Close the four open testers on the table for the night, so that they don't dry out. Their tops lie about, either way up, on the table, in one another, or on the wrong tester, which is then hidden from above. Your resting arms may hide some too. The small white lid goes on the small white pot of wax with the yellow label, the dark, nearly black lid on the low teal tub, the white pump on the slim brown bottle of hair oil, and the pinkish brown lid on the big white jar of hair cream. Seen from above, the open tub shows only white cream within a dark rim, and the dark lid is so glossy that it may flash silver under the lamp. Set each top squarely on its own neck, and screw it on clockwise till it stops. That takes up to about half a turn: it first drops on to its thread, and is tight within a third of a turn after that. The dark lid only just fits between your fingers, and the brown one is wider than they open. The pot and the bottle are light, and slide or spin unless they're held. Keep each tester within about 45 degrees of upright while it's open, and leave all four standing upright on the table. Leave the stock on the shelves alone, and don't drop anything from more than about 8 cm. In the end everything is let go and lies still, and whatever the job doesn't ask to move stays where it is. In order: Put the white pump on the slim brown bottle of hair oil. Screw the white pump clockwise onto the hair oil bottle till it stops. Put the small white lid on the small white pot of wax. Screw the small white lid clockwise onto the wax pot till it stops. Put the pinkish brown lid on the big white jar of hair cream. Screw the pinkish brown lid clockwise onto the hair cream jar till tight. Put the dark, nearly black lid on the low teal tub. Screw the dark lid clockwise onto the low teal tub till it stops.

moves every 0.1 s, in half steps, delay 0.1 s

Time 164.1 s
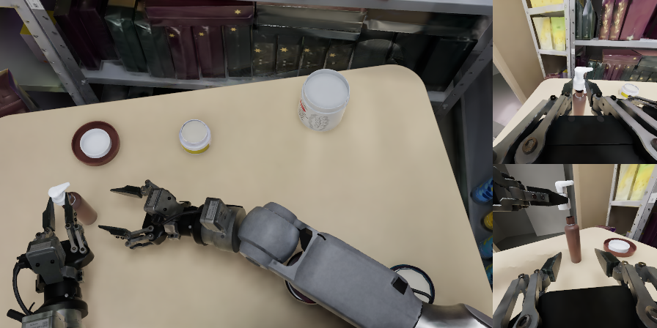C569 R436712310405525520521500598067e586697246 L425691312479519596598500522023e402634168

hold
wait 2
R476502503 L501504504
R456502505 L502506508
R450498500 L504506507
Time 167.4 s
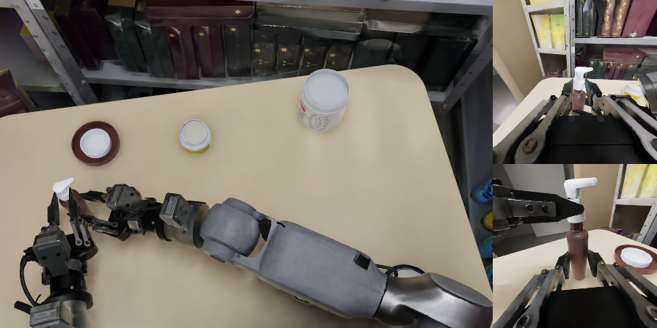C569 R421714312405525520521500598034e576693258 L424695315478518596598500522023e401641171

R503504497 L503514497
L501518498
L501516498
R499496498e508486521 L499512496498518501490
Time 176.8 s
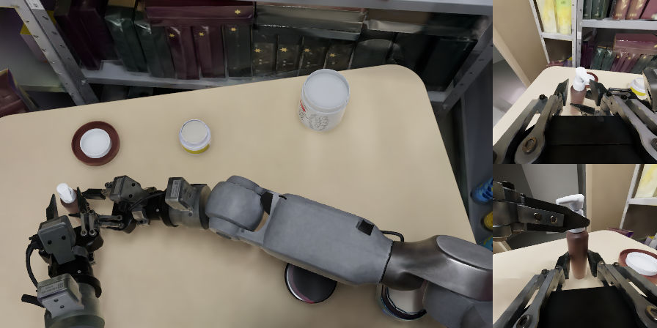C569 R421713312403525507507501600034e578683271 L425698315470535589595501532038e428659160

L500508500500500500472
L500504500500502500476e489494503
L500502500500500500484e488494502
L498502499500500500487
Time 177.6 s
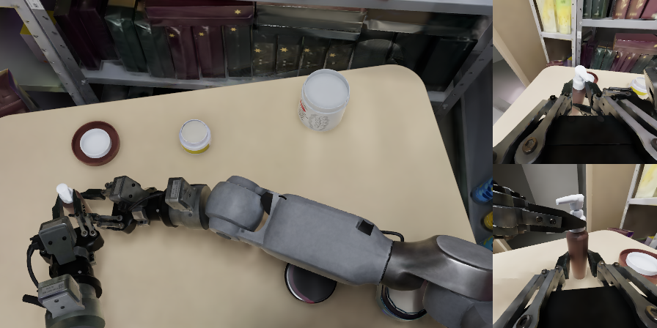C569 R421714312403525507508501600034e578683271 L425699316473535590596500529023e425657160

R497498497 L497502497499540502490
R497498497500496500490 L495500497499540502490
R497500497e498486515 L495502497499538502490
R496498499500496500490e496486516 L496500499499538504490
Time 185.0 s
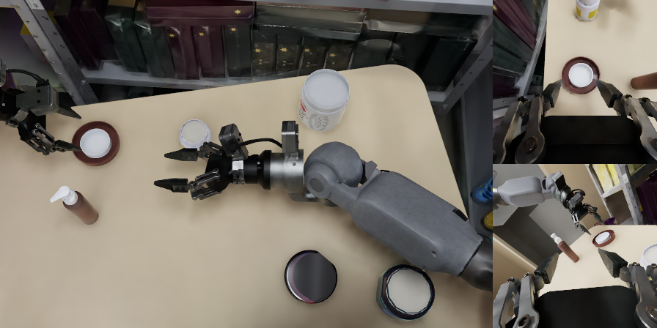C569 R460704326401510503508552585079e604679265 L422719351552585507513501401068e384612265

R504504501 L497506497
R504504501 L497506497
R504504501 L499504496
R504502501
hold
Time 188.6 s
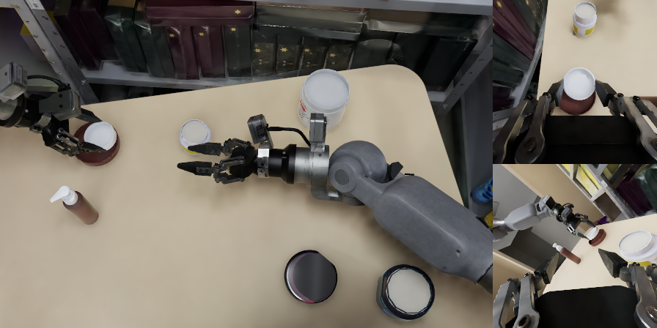C569 R471701331401506509511571570079e610679260 L435719349557581510516501401057e384613263

R540496522478510504500 L569470500504494480490
R542494523478508504500 L572472497505494482490
R542492523478508504500 L572472497505494482490
R543494525476510505500 L574472495504494480490
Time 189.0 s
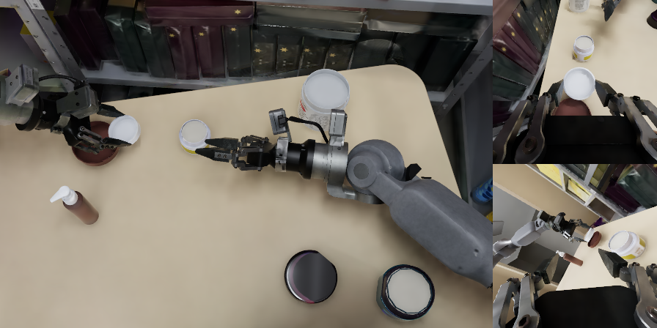C569 R479699335401504515511582557079e614679257 L448713350567573516521502402057e382614260

R542494523476510505500 L574472497506494479490
R524498512489506503500e520482503 L544484495504498486490
R525496513489506503500e523476506 L544484495502498487490
R531498514480506502500 L559476501504494484490
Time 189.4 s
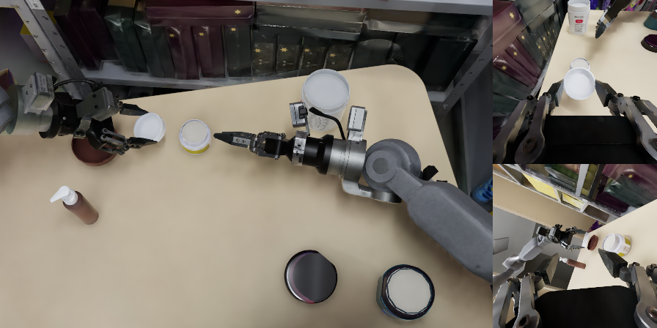C569 R486697340402502520511589544079e618677255 L460709349574564521525502403057e382615259

R540496522478508502500 L574470497505494482490
R525496513489504503500 L546480495503498489490
R525498513489504503500e520478504 L544482493502498487490
R532496517480508504500e526470505 L559476501505494482490
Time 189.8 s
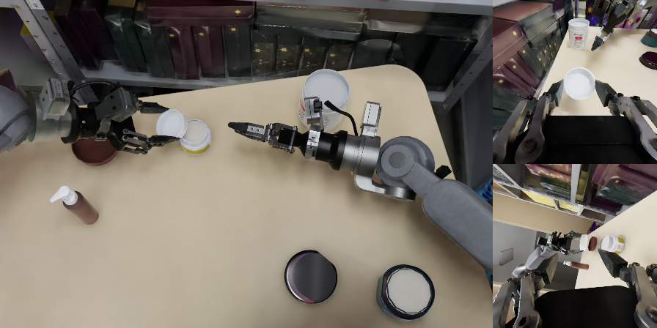C569 R492695343403500524508595530079e622674254 L472704350580554526530502405057e382615259

R540498522480508502500 L567476495505494482490
R524498510488504502500 L546482495503498489490
R507502504 L538484495502498491490
Re510476514 L538484501503496491490
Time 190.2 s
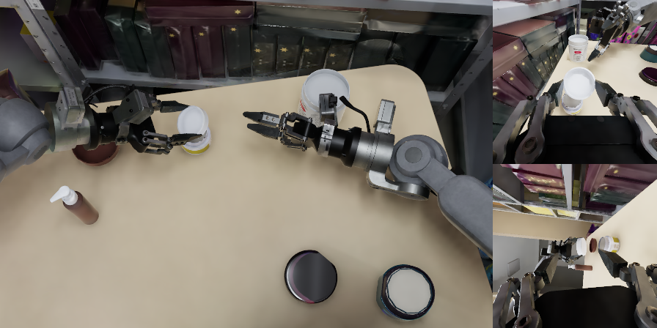C569 R498695345404502528508597521079e625671254 L481701349583547530533501406057e382616259

Re512472519 L539484497503498491490
R499506498 L530488497502500491490
R499504498 L525488499502500493490
L521492500501498496490
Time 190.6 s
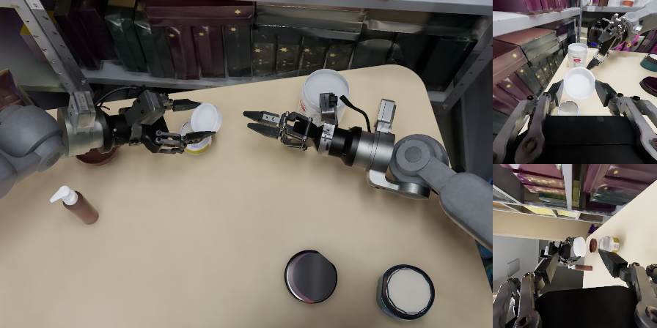C569 R498695346404502528508597521079e626668256 L487699349585541532535501406057e382617261

Re508476514 L518490499501498496490
Re510472518 L518490499503500495490
L518490499503500495490
L518492499501500496490
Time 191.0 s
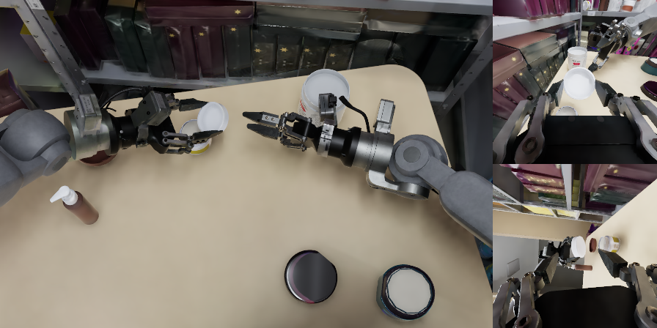C569 R498695345404502527508597521079e627666258 L490697349586538534536501407057e383617261

L513492500537516512490
L507494502575532528490
Re506478515 L504492501584536529490
Re506476515 L504494499584534529490
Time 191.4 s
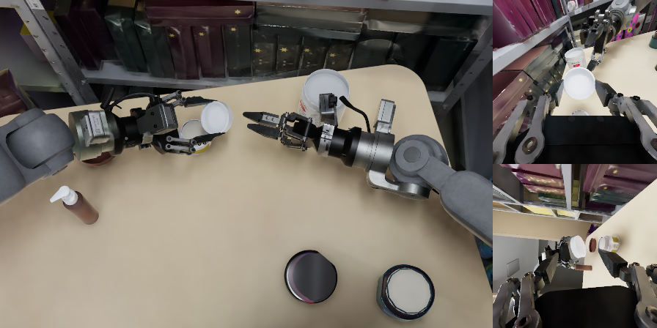C569 R498695346404502528508598521079e627665258 L491697349586537534515546412057e383617262

L502496499584534531490
L502494499584536531490
L503492503584536531490
L503494503584534531490
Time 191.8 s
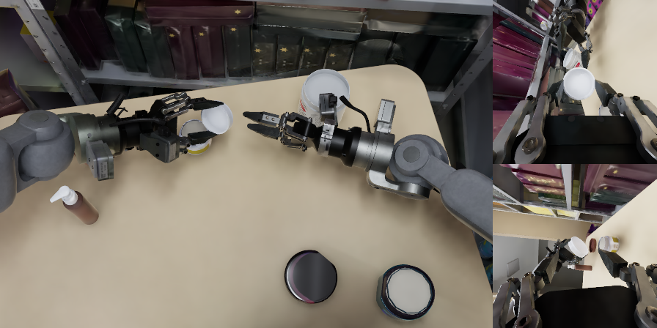C569 R498695345404502527508597521079e628662260 L492697348586537534478588459057e383618261

Re503482511 L501494504584534529490
Re503480511 L502494499584534529490
L499496502584534531490
L499494502584534531490
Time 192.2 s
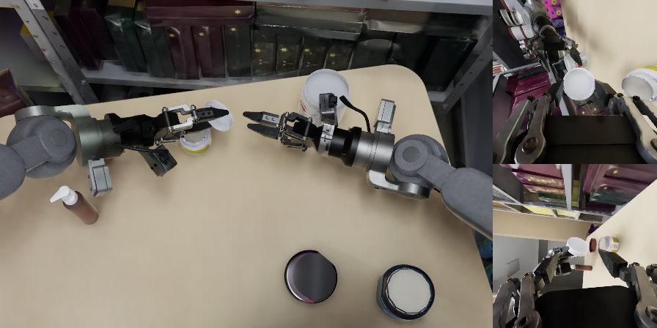C569 R498695345404502528508597521079e628661261 L492697348587536534456588518057e382618261

L501494504584534531490
L501496502584534531490
L501498502584534531490
Re503484510 L501496502585534533490e505488509
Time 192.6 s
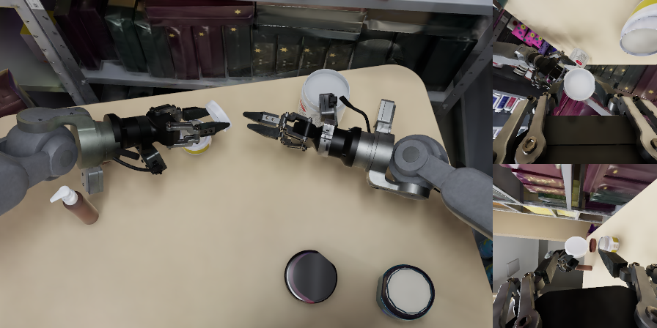C569 R498695345404502528508597521079e628660261 L492697348587535534454536581057e382618261

Re503486510 L499496504547520519490e505488509
L501496502509506503490
L501498502
hold
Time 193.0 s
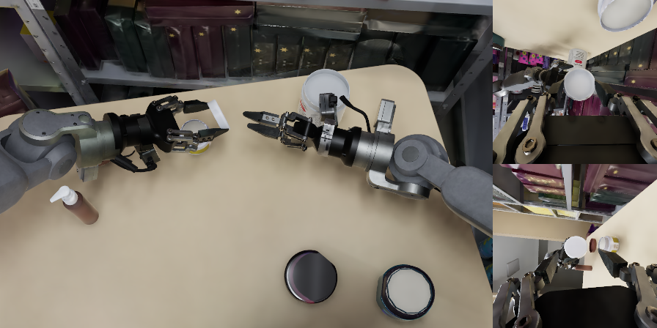C569 R498695346404502528508597521079e628659262 L491697348587535534459515590057e383617262

hold
hold
hold
hold
hold
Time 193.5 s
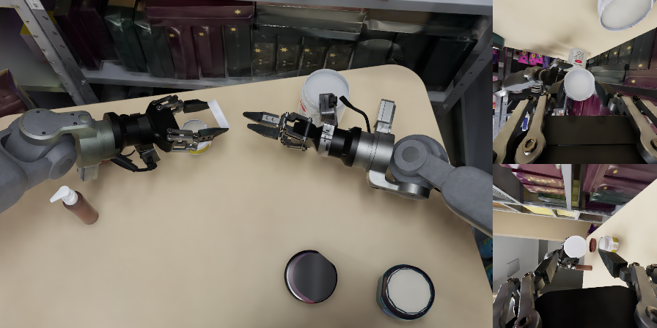C569 R498695345404502528508597521079e628659263 L492697348587535534459515590057e383617262

R483498505
R468496512
R467496508
R468494505
R473496508
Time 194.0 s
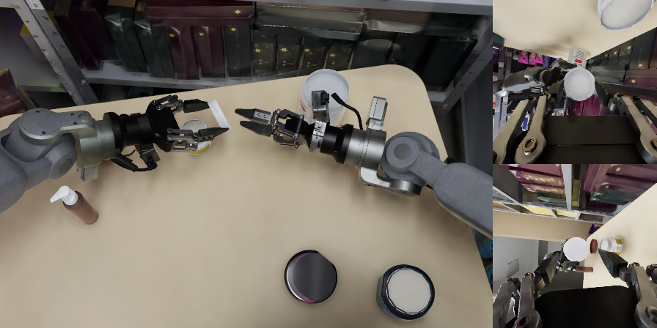C569 R494695347404502528508598521079e626660264 L492697349587535534459515590057e383617262

R472494504
R476494505
R478496504
R481496506
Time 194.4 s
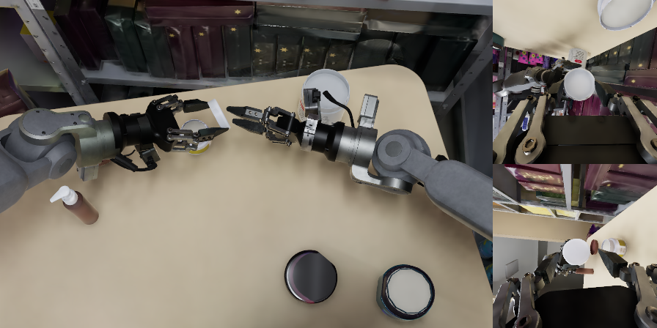C569 R490695348404503528509598520079e624660266 L492697349587535534459515590057e383617262

R480496504
R481496506
R482496503
R488496502502500501467
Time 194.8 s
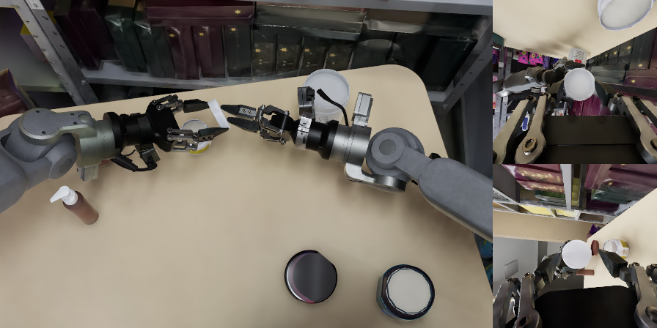C569 R488695349404502528508598521079e622661267 L492697349587535534459515590057e383617262

R492496500501500502467
R492498500501500502475
R492500500500500500488
R494500500500500500488
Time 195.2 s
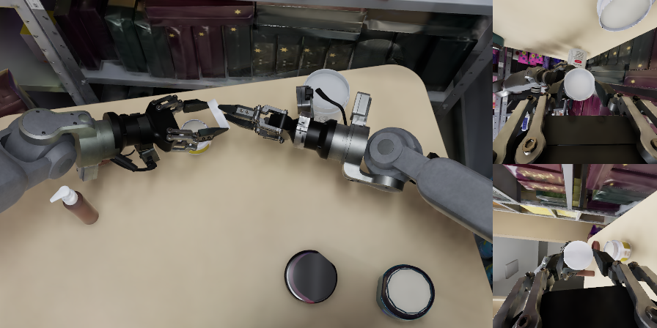C569 R488694349404502528508597521058e622661267 L491697349587535534459515590057e383617262

R493500498500500500488
R495500497
R495500497
R495500497
R495500497
R497500497
R497500497
R497498497
R497500497
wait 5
L504498499500500500517
L504498499500500500517
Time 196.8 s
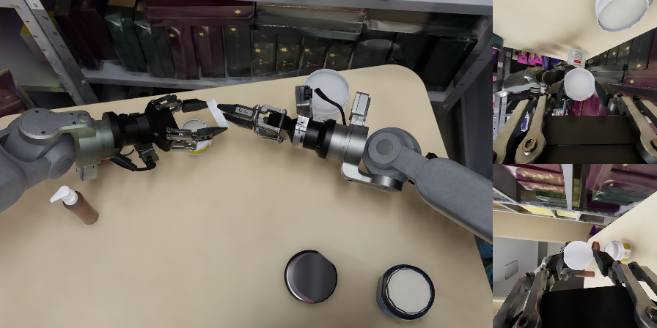C569 R487694349404502529508597521058e622661267 L491697349587536534459515590058e383617262

L502498499500500500513
L497502503500498500505
R505502503 L495502504
R505502503 L495502504
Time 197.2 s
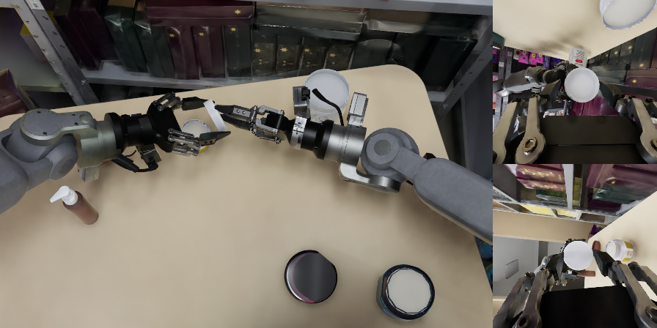C569 R486694349404502528508597521058e622661268 L492697348587535534459515590072e382617260

R505502503 L497502503
R519498509502498499490 L471492492
R536496516503496497490 L444480481
R533496521 L457482488
R518502511514494492490 L488492495464486486500
R501508498523486487490 L503498495427472472500
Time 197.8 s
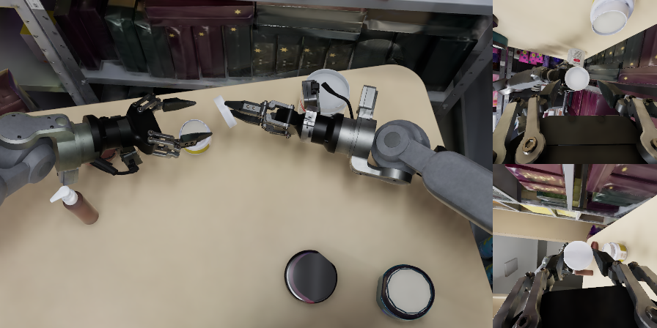C569 R491694350403503525509596525058e622659268 L484694346587535535456521587072e380617254

R496510501526482482490 L501500498415466467500
R489508497526480482490 L503498497415466467500
R489508499526480484490 L501498498417466468500
R489510497526480484490 L501498498417466468500
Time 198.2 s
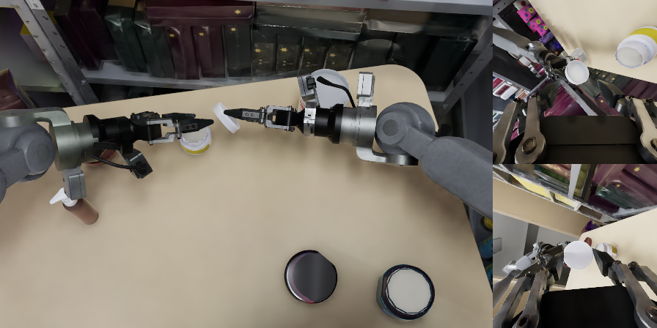C569 R490697349402512514516588544058e620655273 L484694346587536535451576543072e380617254

R489510497528482481490e481460535 L501498498415466467500
R489508497528482483490e481458535 L503498497417466466500
R490510495528480483490 L503500497417468468500
R490512495528480481490 L502504493416468469500
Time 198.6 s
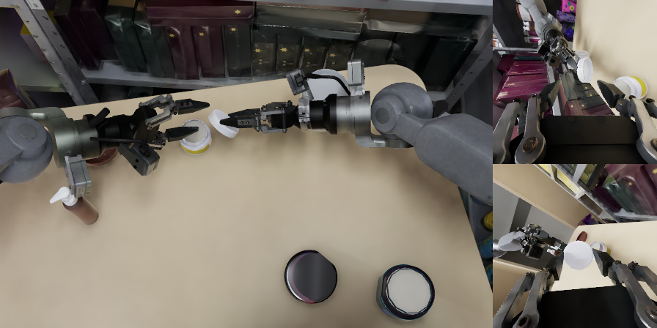C569 R489701348403522503520575563058e617648279 L484693347586536536472593475072e380617254

R488508495528480481490 L501502496416468469500
R486506496526480484490 L503502495415466467500
R486508496526480484490 L503502495413466466500
R488510495528480483490 L503504495411466466500
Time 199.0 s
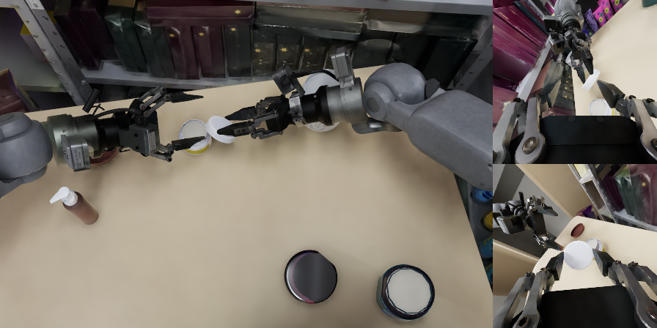C569 R488704346407536495518559579058e613642284 L485693347586536535506562422072e380616254

R488506495528480483490 L501504498411466468500
R488508493528480481490 L501504496416466469500
R488508493526480484490 L482528503452494487517
R487506491526480484490 L467550508488522502517e531486576
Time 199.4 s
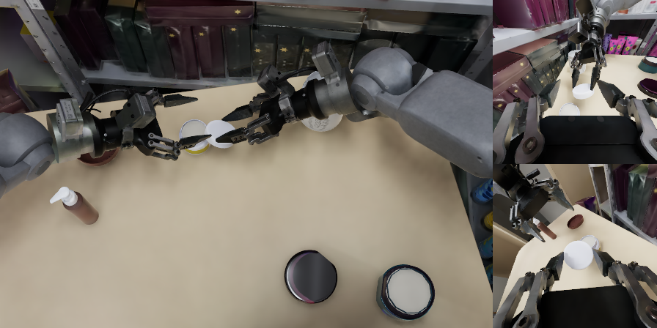C569 R487707345413549491513540591058e609637288 L485693346587537532533503406074e381615257

R490502495516486489490 L464544519499516504512e525490562
R488500495516486491490e488490508 L461548518498516507500
R493508496519486488490e488492508 L464548513498522507500
R486500494516488491490 L466542520500516506500
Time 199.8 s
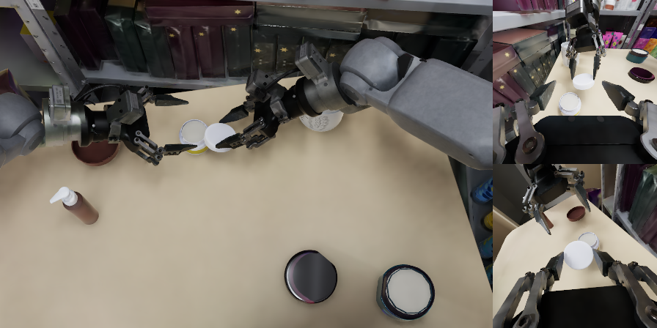C569 R486710344420559490506526596058e606633290 L479702348590539517519500402088e386614269

R486498496515490494490 L470534519501512504500
R491500497513490494490 L476532511499512504500
R493502496510492493490 L480528510499510504500
R493500496509492495490 L484520509501510504500e511526516
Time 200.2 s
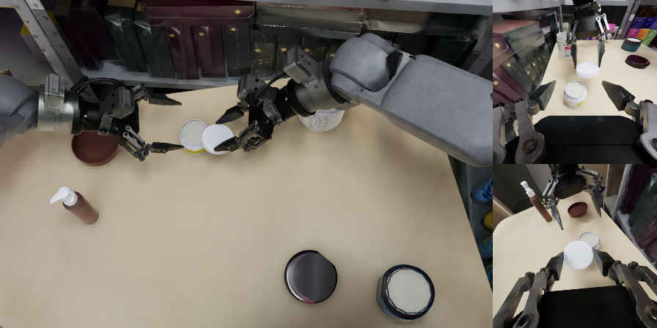C569 R485711344424564490501516599058e605630291 L474708350591542508509500400088e391617278

R493500496507494496490 L488518508501508502500e507526510
R494500495505496496490 L490512509500504500500
R493498496505496496490 L491512505501506502500
R493504496514490492490 L495508504
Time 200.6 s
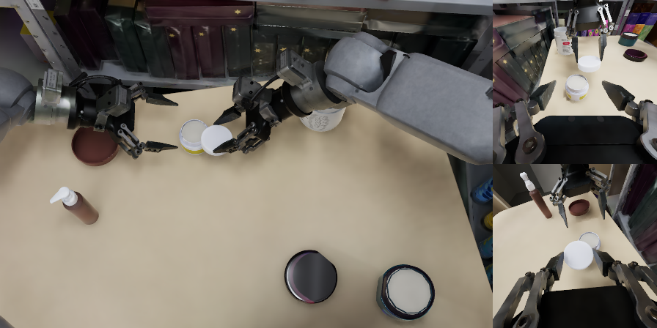C569 R485711344426567491498511599058e604629292 L471711351590543503503500400088e393620280

R490508495521484487490e485490506 L501502504
R487504491516486491490e487494506
R488496495506494498490
R494494500
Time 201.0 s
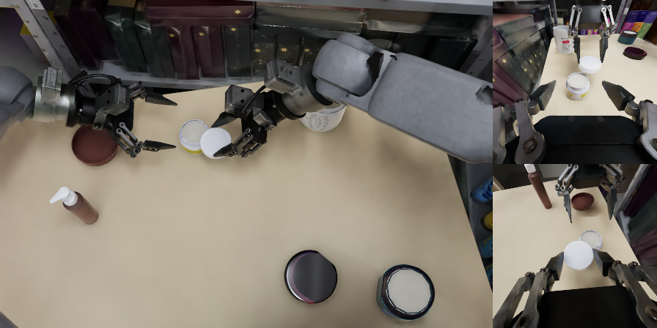C569 R484713343432573492491502600058e602627293 L471712352590543502502500400088e394621282

R496496501
R496496499
R496496499
R496496499
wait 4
L513524500
L523542501
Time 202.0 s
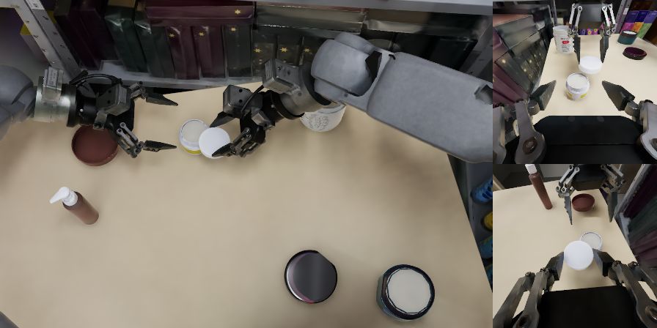C569 R483713343432573492490501599058e602627293 L472712352590543502502501400088e395621282

L522542498
L513534500
L511528501
L511526501
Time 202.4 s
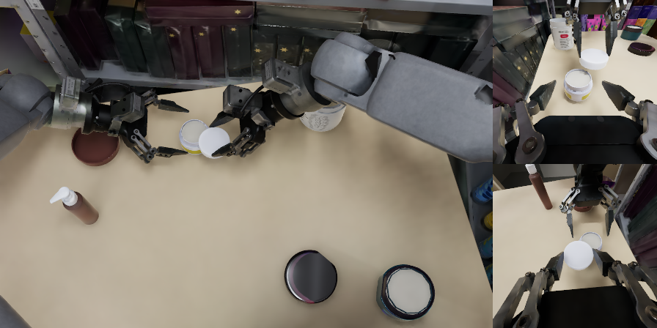C569 R483713343432573492490501599058e602627293 L476720351590543502502501400088e398625286

L507522502
L505518503
L502508501
L502508501
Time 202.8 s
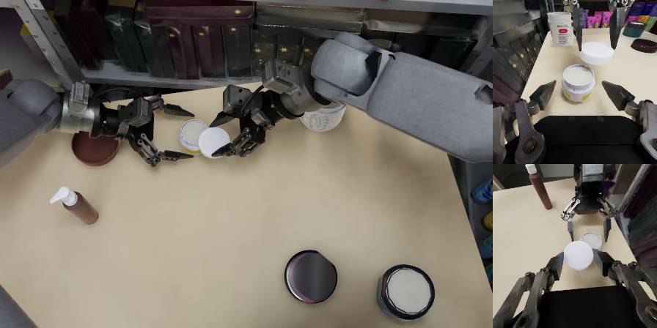C569 R483713343432573492490501599058e602627293 L478724351590543502502500400088e400627288

L504510501
L506514500
L505514503
L501510502500498500469
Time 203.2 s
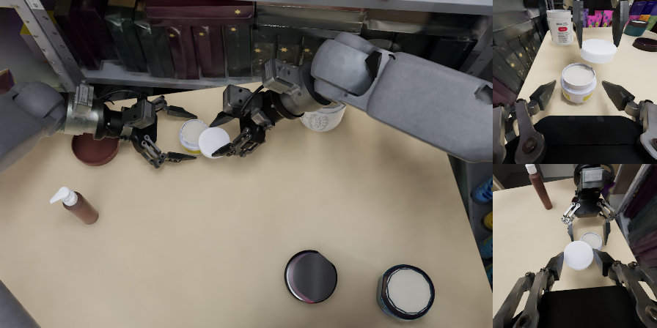C569 R483713343432573492490501599058e602627293 L480726351590543501501500400088e400628288

L499504502500498500469
L498500501500500500476
L498500499500500500492
hold
